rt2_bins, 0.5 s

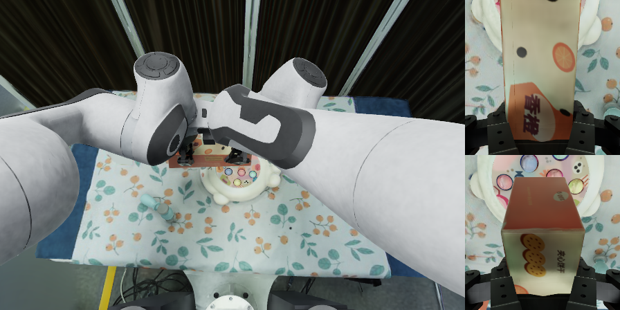R 450 -9 177, 0 43 -90, -100 -1 0, 43. L 448 98 173, 1 0 -100, -100 -2 -1, 43. Camera 146 -23 824, 41 1 -91, 0 -100 -1

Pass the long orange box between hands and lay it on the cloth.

0 127 127 128 128 128 128 246 128 128 129 128 128 129 1
